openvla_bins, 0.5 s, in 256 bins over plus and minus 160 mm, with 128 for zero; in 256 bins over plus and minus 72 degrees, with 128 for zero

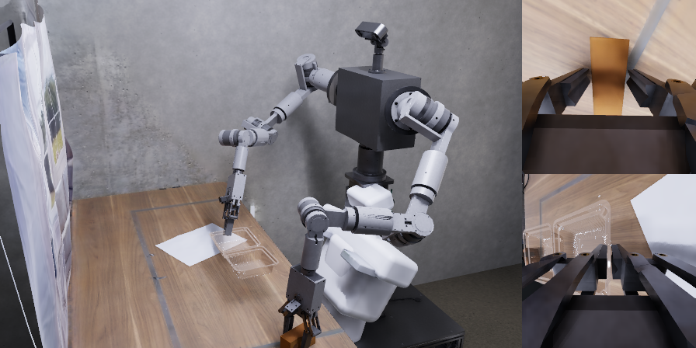R -118 202 1805, -16 97 -20, -35 14 93, 6. L 95 442 1378, -12 93 34, -66 -34 67, 55. Camera 923, 0 -94 -34

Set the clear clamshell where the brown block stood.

128 128 128 128 128 128 18 129 114 123 128 128 128 203
